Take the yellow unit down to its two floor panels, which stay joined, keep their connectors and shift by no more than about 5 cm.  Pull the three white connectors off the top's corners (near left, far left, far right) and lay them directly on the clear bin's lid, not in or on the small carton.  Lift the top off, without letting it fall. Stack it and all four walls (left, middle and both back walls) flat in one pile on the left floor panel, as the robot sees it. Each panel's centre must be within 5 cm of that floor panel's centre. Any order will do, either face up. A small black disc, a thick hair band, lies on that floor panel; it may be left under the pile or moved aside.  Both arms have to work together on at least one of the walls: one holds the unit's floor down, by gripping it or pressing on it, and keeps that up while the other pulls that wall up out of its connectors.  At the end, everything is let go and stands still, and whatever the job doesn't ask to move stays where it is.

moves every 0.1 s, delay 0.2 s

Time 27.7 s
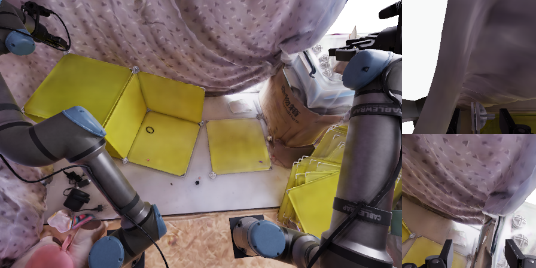C565 R610599368472569566585486551060 L354671440512589543596500473046

R443515428511473504500
R452514437512477504500
R461512448510482504500
R471510462508487503500
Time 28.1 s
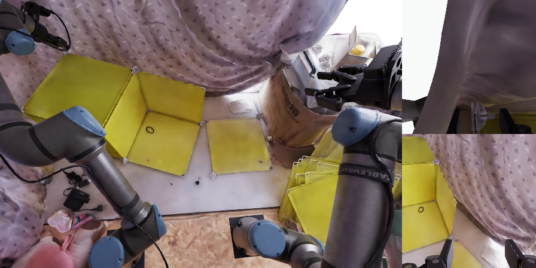C565 R587605340445559559561480577060 L354671440512589543596500473046

R483506477505493502500
R493503490502497501500
R498501498
hold
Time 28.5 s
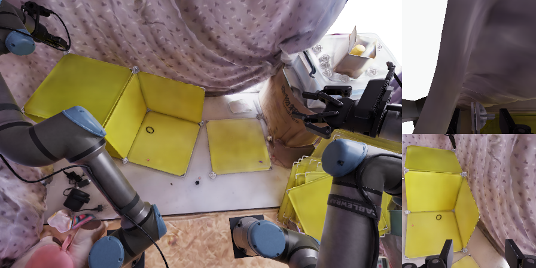C565 R577607327434551555550475583060 L354671440512589543596500473046

hold
hold
L501505501
L502510501
L501513501500500500491
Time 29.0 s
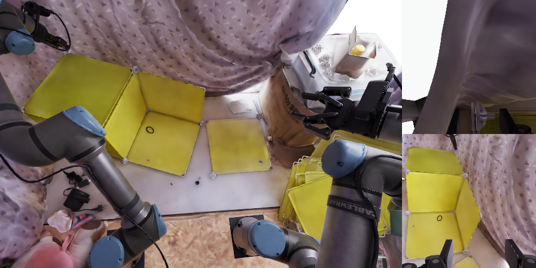C565 R577607327434551555550475583060 L354671440512589543596500473046

L501511500500500500491
L500505500501500500487
L500503500501500500495
L500499500501500500463
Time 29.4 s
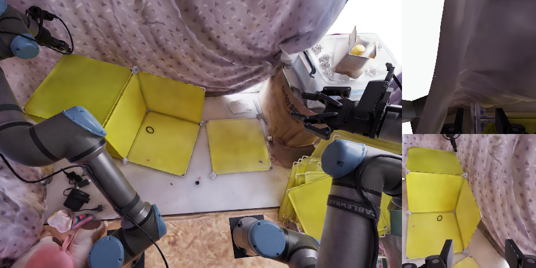C565 R577608327434551555550475583060 L355676441512589543596500473037

L499498499500500500467
L500497499500500500468
L500496499500500500480
L499495500500500500480
